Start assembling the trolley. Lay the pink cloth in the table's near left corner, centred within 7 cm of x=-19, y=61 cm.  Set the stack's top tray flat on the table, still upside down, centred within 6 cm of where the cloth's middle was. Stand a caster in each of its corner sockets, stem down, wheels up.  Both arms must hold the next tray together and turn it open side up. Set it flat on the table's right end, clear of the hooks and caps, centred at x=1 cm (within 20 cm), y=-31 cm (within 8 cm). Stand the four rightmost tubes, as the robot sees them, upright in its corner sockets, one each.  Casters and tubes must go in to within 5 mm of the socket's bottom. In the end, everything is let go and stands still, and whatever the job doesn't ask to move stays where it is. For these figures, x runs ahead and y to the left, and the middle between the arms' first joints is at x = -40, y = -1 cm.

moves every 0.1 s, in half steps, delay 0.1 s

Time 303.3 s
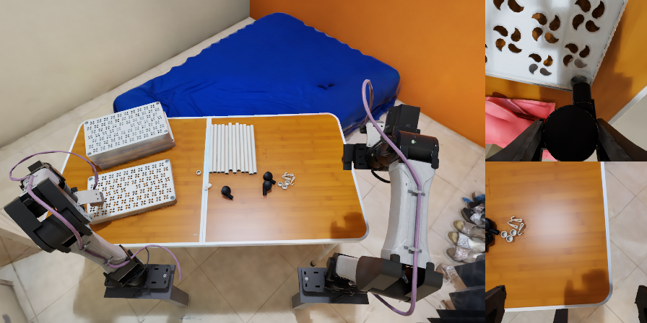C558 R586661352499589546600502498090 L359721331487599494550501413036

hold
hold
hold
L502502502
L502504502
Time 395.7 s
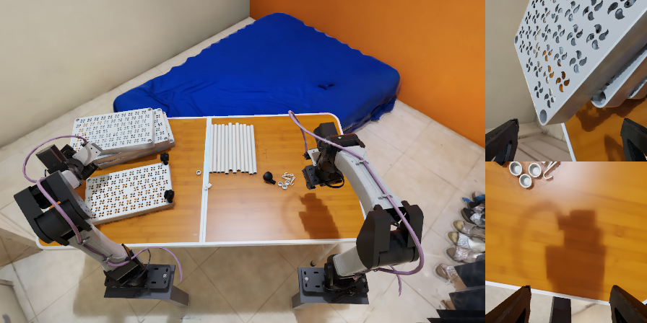C558 R563698351498600509597500525054 L348705383470555578558575469073

L473488509517546554500
L473490507517544554500
L475494506515542554500
L478494504515540552500
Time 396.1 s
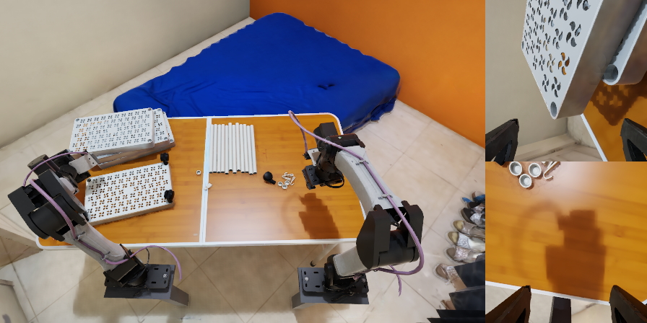C558 R563698351498600509597500525054 L342708382472547584535586463073

L487488507514534540500
L495488514513526529500
L500488518512522521500
L498492520511518515500
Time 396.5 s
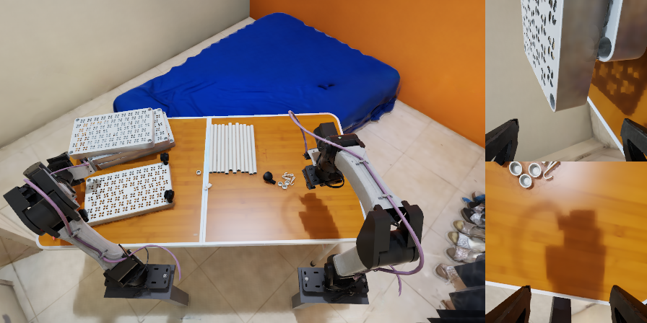C558 R563698351498600509597500525054 L339710381474541587516591462073

L496494520509516511500
L492490519509514511500
L488486519511512511500
L488486519511512511500
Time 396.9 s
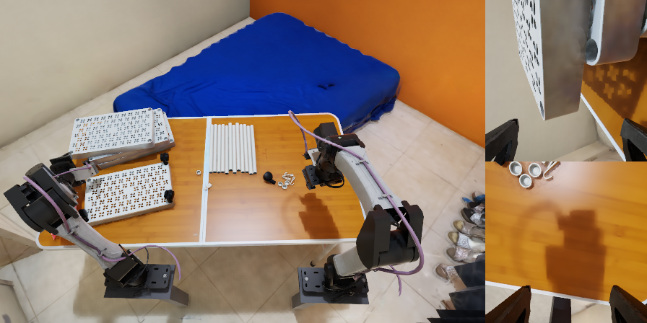C558 R563698351498600509597500525054 L339713382475541588513591461073

L490484515509510509500
L495480514509510507500
L497476512509510507500
L497476512510508505500
